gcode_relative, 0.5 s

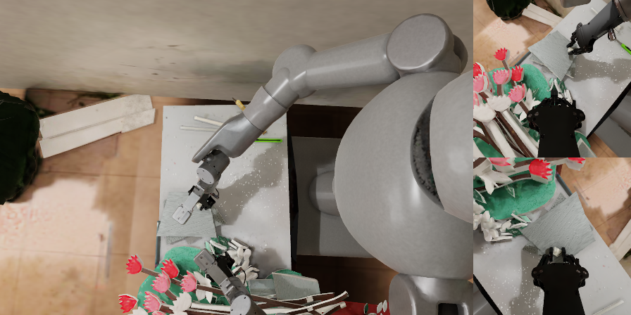R 468 64 73, 23 40 -89, 84 -54 -3, 22. L 404 225 151, 41 -39 -82, -70 -71 -1, 0. Camera 343 85 1283, 1 -15 -99, -100 -5 0

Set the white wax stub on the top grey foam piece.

T1 G91 G1 X7.7 Y13.0 Z-19.7 A0.1 B-0.2 C0.2 S3.2
